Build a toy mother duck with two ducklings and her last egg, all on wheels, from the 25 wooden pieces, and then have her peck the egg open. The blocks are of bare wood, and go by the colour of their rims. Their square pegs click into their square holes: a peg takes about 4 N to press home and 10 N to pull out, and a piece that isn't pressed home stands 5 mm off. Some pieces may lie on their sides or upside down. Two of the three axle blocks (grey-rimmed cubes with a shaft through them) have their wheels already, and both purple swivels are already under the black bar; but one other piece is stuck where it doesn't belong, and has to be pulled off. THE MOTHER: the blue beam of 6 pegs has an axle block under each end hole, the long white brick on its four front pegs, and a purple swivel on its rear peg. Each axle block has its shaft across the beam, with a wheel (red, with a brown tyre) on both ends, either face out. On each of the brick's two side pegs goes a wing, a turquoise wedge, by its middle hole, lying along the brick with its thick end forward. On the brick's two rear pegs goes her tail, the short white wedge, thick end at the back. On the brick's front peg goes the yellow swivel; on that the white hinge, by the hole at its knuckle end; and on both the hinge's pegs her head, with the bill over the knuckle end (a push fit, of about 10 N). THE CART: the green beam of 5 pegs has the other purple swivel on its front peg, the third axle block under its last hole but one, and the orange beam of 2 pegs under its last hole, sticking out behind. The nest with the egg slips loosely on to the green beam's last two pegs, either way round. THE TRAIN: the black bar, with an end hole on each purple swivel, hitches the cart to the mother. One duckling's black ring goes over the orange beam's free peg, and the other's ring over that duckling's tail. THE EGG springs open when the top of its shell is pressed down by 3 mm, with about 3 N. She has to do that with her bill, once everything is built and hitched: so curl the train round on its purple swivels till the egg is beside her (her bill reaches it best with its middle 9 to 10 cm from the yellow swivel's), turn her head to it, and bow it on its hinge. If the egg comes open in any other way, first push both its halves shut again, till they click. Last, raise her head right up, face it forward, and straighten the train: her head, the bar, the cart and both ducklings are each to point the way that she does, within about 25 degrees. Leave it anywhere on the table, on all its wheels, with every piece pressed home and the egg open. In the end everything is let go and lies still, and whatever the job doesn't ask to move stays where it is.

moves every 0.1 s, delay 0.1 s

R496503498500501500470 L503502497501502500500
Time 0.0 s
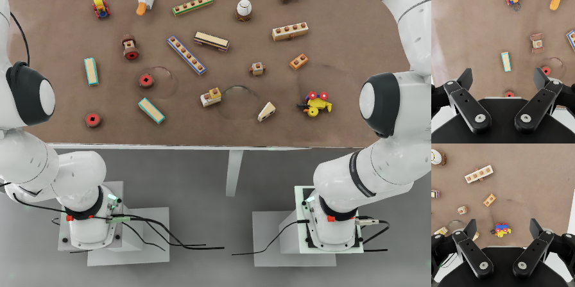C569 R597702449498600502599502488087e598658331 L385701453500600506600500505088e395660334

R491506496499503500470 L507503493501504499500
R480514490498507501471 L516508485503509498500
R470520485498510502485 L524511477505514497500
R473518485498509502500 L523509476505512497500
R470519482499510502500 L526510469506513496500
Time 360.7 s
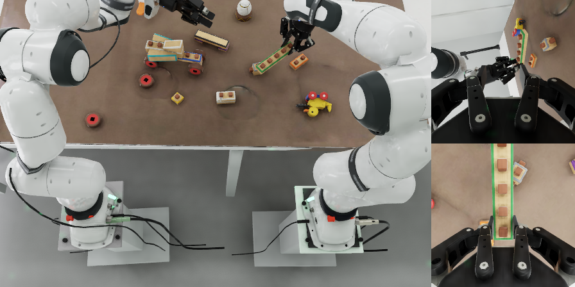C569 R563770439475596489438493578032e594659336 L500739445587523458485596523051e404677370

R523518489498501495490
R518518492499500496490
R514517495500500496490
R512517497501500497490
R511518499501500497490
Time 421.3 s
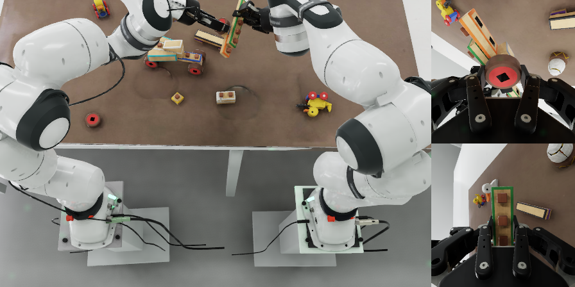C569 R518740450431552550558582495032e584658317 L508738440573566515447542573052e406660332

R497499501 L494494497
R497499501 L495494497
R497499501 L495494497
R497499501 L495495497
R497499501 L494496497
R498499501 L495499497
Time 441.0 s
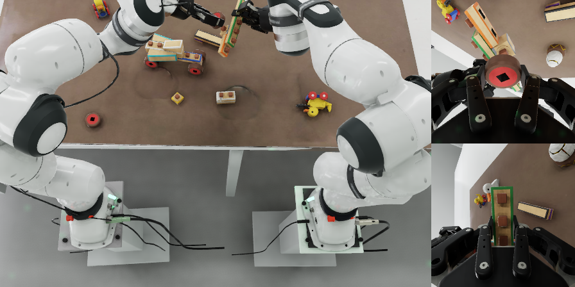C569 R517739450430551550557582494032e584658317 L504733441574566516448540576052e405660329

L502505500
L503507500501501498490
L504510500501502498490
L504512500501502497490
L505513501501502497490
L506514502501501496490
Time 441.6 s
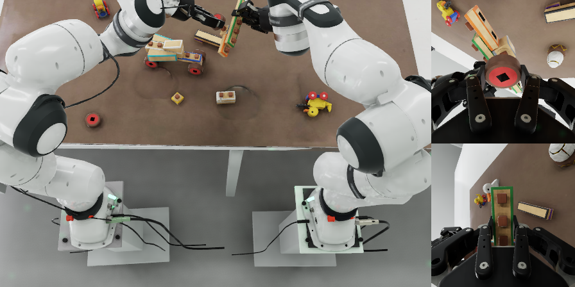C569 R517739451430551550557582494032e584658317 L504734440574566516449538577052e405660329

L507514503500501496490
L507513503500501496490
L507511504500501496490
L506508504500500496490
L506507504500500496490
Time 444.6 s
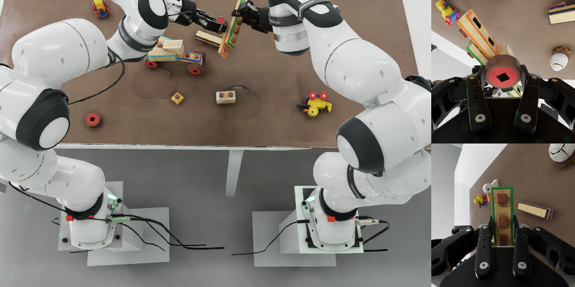C569 R517740450431552550557582494032e584658317 L507738441576563515451540578052e406660332

hold
L500501500
L501502500
L501503500
L502504500
L503505500
L503505500
L503505500
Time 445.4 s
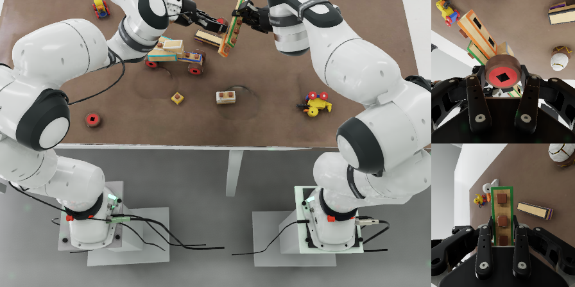C569 R517740450431552550557582494032e584658317 L507739440576563515452540578052e406660332

L502504500
L501503501
hold
hold
hold
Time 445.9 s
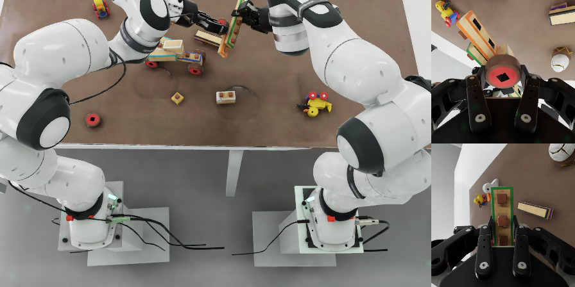C569 R517740450431552550557582494032e584658317 L508739440576563516451540578052e406660332

R499498500 L501503500
R497496500 L502505499499500501490
R496494500 L503506498
R494492500500500502490 L503508497
R493490500 L504509496498501501490
R491488501500500503490 L504511495
R490486501500500504490 L505512494
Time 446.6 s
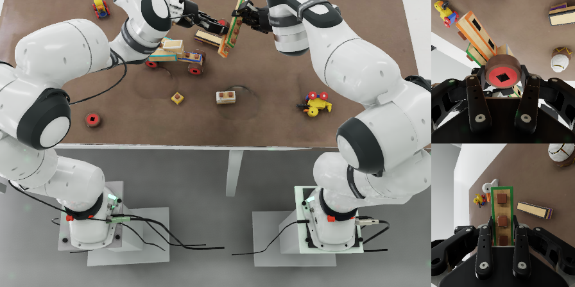C569 R517740450431552550557582494032e584658317 L508740440576563516451540578052e406660333

R489483501501500504490 L506513494498502501490
R488482501501500504490 L506513493498502500490
R486480501501500505490 L507515492497503500490
R486480501501500505490 L507515492497502501490
R486480501501499505490 L507514492497503501490
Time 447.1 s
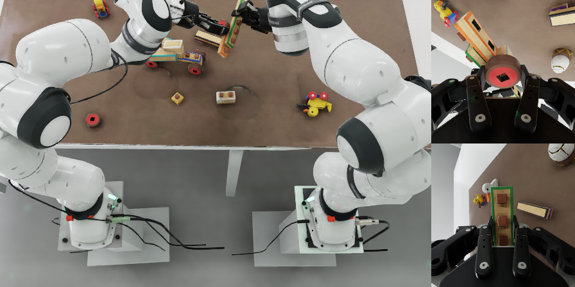C569 R517740450431552550557582494032e584658317 L508741440576563516451540578052e406661333

R486479501501499505490 L507514492497503501490
R486479501501499505490 L507514492497503501490
R486479501501499505490 L507514491497503501490
R486479501501499505490 L507514492497503501490
R486479501501499505490 L507514492497503501490
R486479501501499505490 L507514492497503501490
R488483501501500504490 L506512493498502501490
R491486500501500503490 L504509494
R493490500 L503507496
R495493500500500501490 L502505497499501500490
R497496499 L501503498
R499498499 L501501499
R500500499500500500490 L500500500
R502502499500500499490 L499498501500500500490
R504505499 L498497502
R505507498500501498490 L498495502
R505506498 L498495502
R505506498 L498495502
R505506498 L498495502
R505506498 L498495502
R505506498 L498495502
R505506498 L498495502
R505506498 L498495502
R505506498 L498495502
R505507498 L498495502
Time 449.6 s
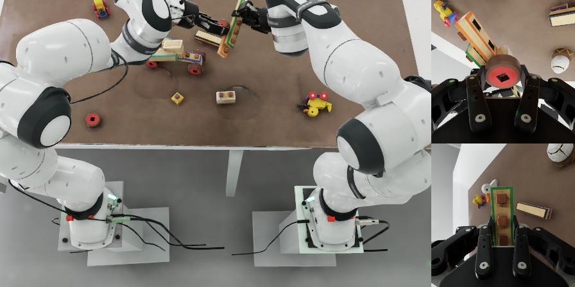C569 R517740450432553551558581494032e584658317 L508741440576563516451540578052e406661333

R505507498 L498495502
R504507498 L498496502
R504507498 L498496502
R504508498 L498496502
R504508498 L498497502
R504509498 L498498502
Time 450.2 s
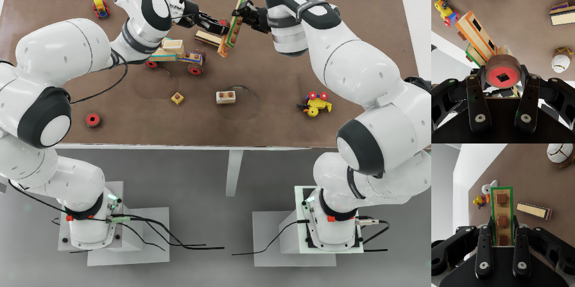C569 R517739450432552551558581493032e584658317 L508740440577562515452540578052e406661333

R504509498 L498498501
R504510498 L498498501
R504510498 L498499501
R502507498 L499501500
R500504499 L500504499
R500504499 L500504499
R500504499 L500504499
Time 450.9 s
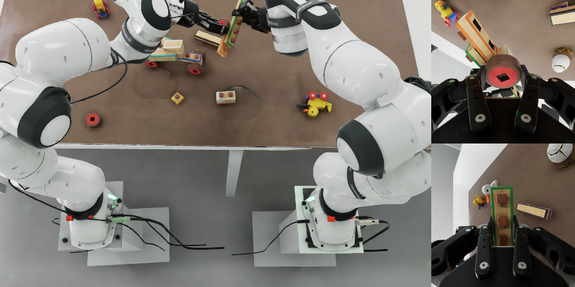C569 R517739450432552551558581493032e584658317 L508740441577563515452540578052e406661333

R500504499 L500504499500499500524
R500504499 L500504498500499500524
R500504499 L500504498500499500524
R498502499 L501504497499500500516
R495497500 L503506494
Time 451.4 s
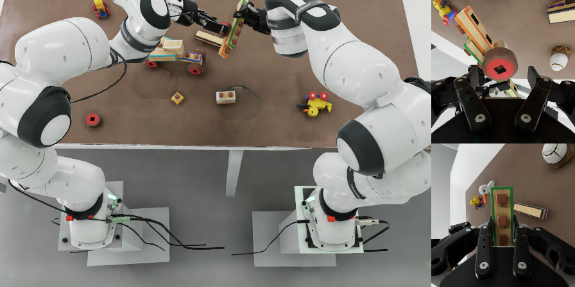C569 R519741450434554552560580493032e584658317 L507740442576562516451540578074e406661333

R494494501 L504506493
R494494501 L504506493
R494494501 L504505494
R494494501 L504504495
R496496501 L502502497
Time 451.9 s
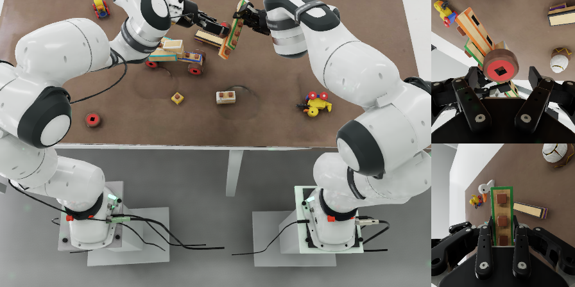C569 R518741450433554551560580493032e584658317 L508741441576563515451540578075e406661333

R498497501
hold
L497497500
L494494500
L486487498
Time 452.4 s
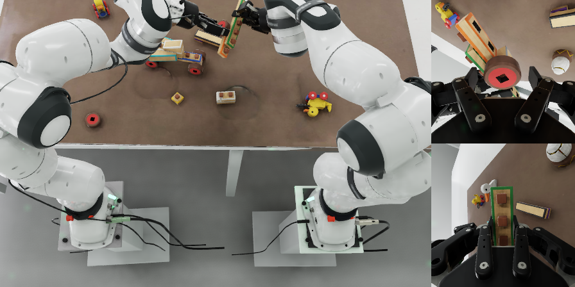C569 R517740450432553551559581493032e584658317 L508741440576563515451540578075e406661333

L477480496
L465475491501502499500
L455473486501504500500
L448483479503510500500
L445494475505515500500
L455501478506514501500
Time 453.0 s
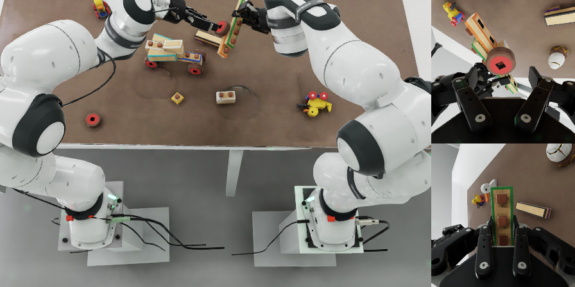C569 R517740450432553551559581493032e584658317 L498735439578561512455542579075e403659327

R499501500499501501490 L457509478506516501500
R498500500497502502490 L458513477507518501500
R498500500497502502490 L461514477507519501500
R497498499494503503490 L456516477507520501500
R496497498491505504490 L453517476507521502500
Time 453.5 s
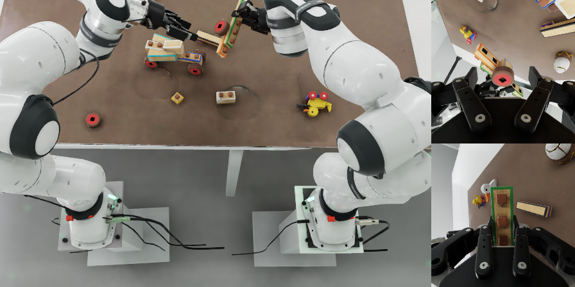C569 R517740450432553550557582490032e584658316 L485738433581559501471538588075e400659324

R495496498491505504490 L457515477507520502500
R494494497489506505490 L455516477507521501500
R493493496487507506490 L455518476507522501500
R494493496487507506490 L458518478506520501500
R494492495486508506490 L456520479506521501500
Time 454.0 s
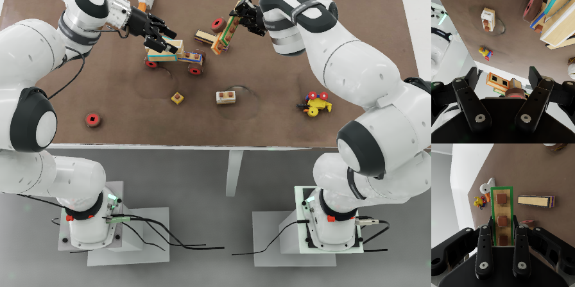C569 R515739449432556548550582474032e584658316 L471743426580559487492531595075e398659325

R494491495486508506490 L455522480506522500500
R494491495487507506490 L459521482505521500500
R494490494487508506490 L457523483505521500500
R494490493486508506490 L455523483505522500500
R495490493487507505490 L458520484505521500500
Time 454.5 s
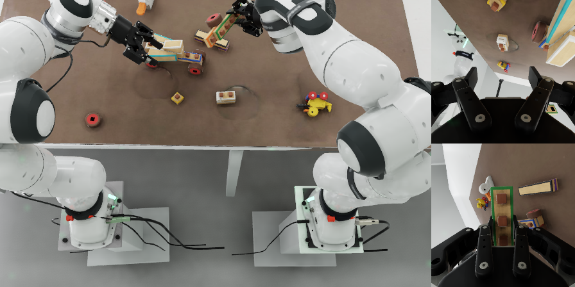C569 R512737448432559544540579454032e584658316 L458750418576559474514524596075e397659327

R495489493487508506490 L456520485505522500500
R495489493486508506490 L454520484505523500500
R496490494487508505490 L457519486504522500500
R496490494487508505490 L455519486504522499500
R497489494486508506490 L453520485504523499500
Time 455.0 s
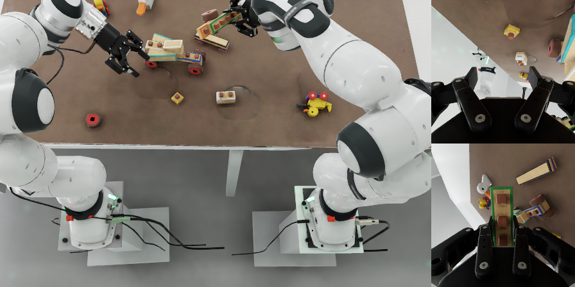C569 R509735446431562539528572436032e584658316 L445756412569561461536518592075e395660332

R497490495488507505490 L455519486504521499500
R497489495487508506490 L454519485504522499500
R497489495486508506490 L452520484504523499500
R498490495487508505490 L455517485504521500500
R498489495487508505490 L453518484504521500500
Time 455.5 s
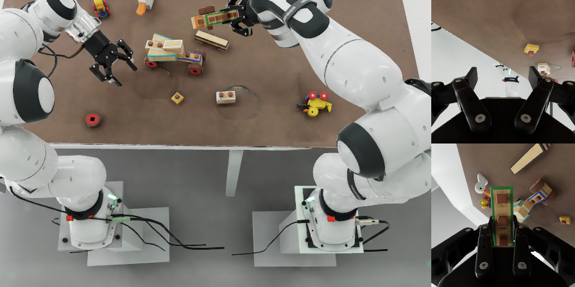C569 R506733444430562534515560421032e584658316 L431763406559563450557511582075e394660336

R498489495486508506490 L451518483504522499500
R498490495487508505490 L454517484503521499500
R498490496487508505490 L452518483503522499500
R498489496486508505490 L450519482503523499500
R498490496488507505490 L453517483502521499500
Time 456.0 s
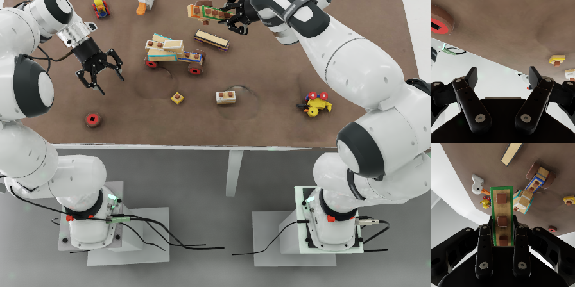C569 R504730442428563530502545411032e584658316 L418769401547567443574505567075e393661339

R498489496487508505490 L453518481502521499500
R498490496487508505490 L454518480502520499500
R498490496488507505490 L456517480502519500500
R499492497492505504490 L465514485501515500500
R500492498492505503490 L470514487502513500500
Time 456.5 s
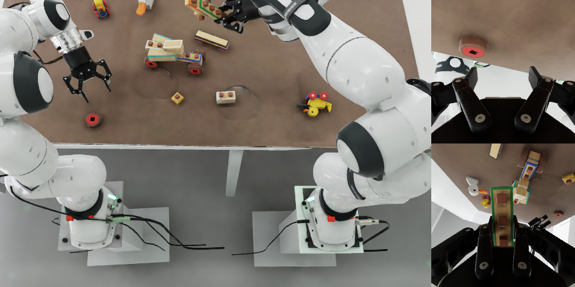C569 R502728441426562526490528404032e584658316 L405775395535569436587501550075e392661340

R500492498492505504490 L473515489502511500500
R499492498492505504490 L474515488502510501500
R499492498493505503490 L475514489502509501500
R499492499494504503490 L476512490502509501500
R500493499496503502490 L479510492501507501500
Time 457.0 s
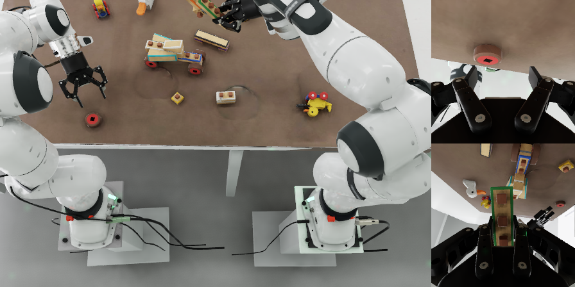C569 R501727440425562524483517403032e584658316 L401778392530570435591500542075e392661340

R499492498495503503490 L481509492501506501500
R498492498493505504490 L482509491501506501500
R498491498491505505490 L482510491501506501500
R498491499492505505490 L483508492501505501500
R498491499494504504490 L484506494501504501500
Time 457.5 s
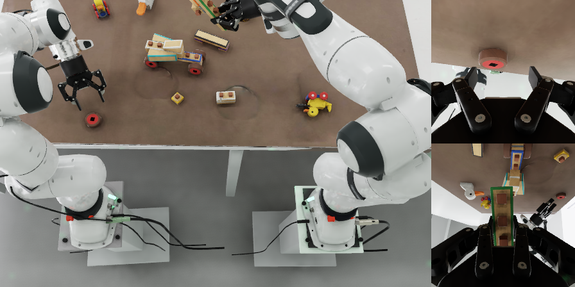C569 R499726439424561521478507403032e584658316 L399780390528570434592499538075e392661340

R499492500496503503490 L485504495501504502500
R499493501498502503490 L485503496501504502500
R500494501 L485503496501504502500
R500494501 L485503496501504502500
R500494501 L488502497501503501500
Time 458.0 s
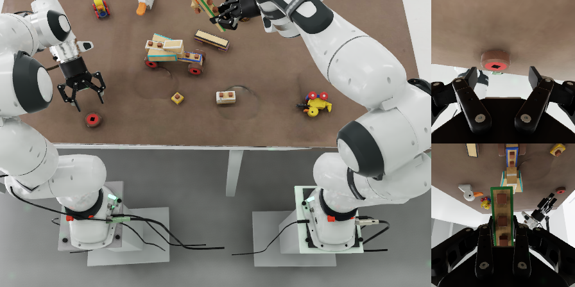C569 R499725438423561520475501403032e584658316 L398781389527570434593500537075e392661340

R500494501 L492501498
R500495501 L496500499
R500497500
hold
hold
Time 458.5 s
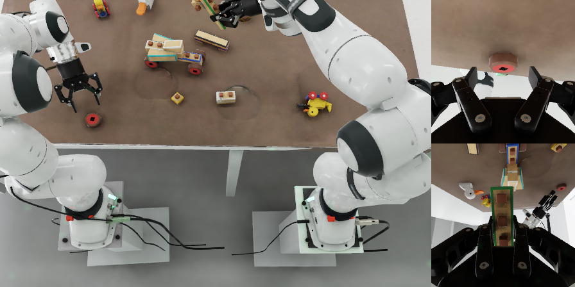C569 R499724439422559521474500403032e584658316 L395782389525571434594500535075e392661340

R499501498
R500502499
R501502499
R502502500
R502502500
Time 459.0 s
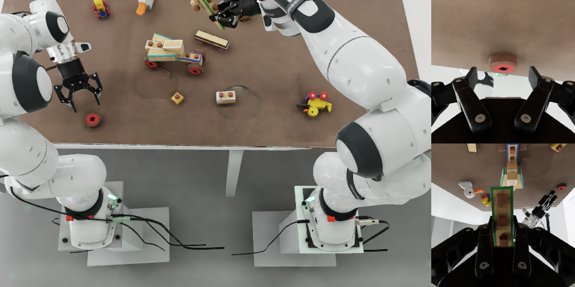C569 R499723439422559521475501403032e584658315 L395782389525571434594500535075e392661340

R501502500
R501502499
R501502499
hold
hold
hold
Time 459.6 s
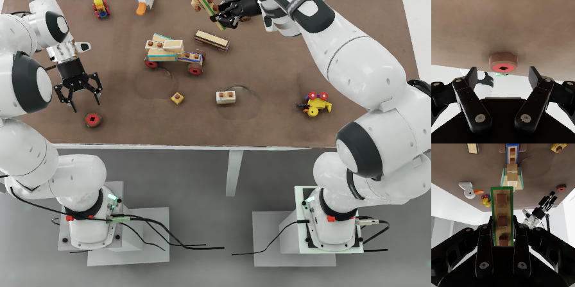C569 R499724439422559521475501403032e584658315 L395782389525571434594500535075e392661340

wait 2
L501502498
L502504496
L504508492
L505511489
L505510489
L506509490
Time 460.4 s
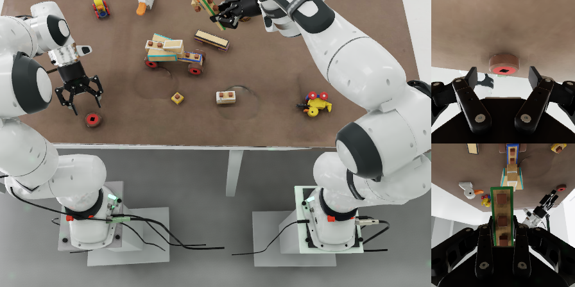C569 R499724439422559521475501403032e584658315 L395784386525571434594500535075e392661339

L506508492
L506507493
L505507494
L505505495
L505505496
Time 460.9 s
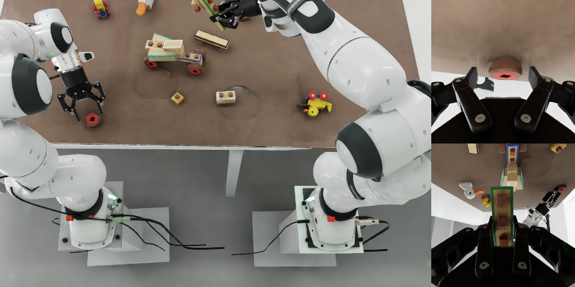C569 R499724439422559521475501403032e584658315 L396787383524571434594501535075e392661339

L505504496
L505503497
L505501499
L505500500
L504499501
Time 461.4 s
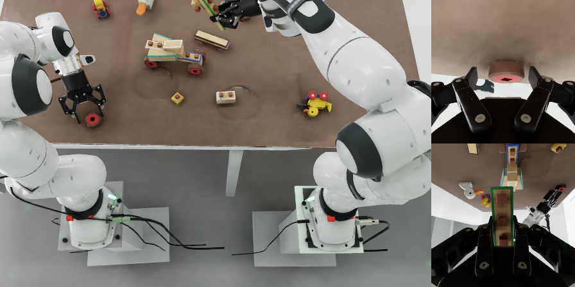C569 R499724439422559521475501403032e584658315 L397789382524571433594501535075e392661338

L504499501
L504499501
L504499501
L504500501
L503500501500499499460
L503500501500499499460
L503500501500499499460
L503500501500499499460
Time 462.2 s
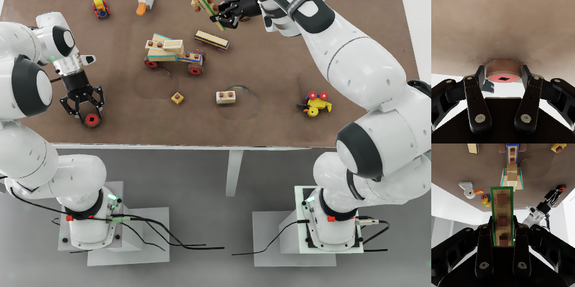C569 R499724439422559521475501403032e584658315 L397789382524571434594501534054e392661338

L503500501500499499460
L502500501500499499460
L501500500500500500460
hold
hold
